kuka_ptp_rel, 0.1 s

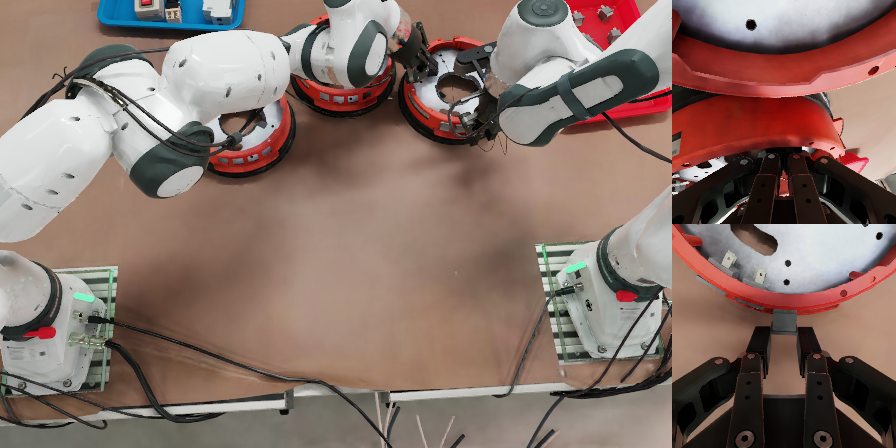R joints 41 -8 -8 -164 -4 156 22, 291 -319 66, 0 1 -100, 27 -96 -1, 24. L joints -62 64 8 -62 -41 155 -107, 470 -240 50, 13 -55 -83, 96 -13 24, 0. Camera -249 8 1085, 34 -2 -94, -7 -100 0

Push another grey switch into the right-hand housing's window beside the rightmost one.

R: PTP_REL {A1 0.07, A2 0.20, A3 -0.06, A4 0.22, A5 0.02, A6 -0.03, A7 -0.07}
R: GRIP(0.2)
L: GRIP(0.1)
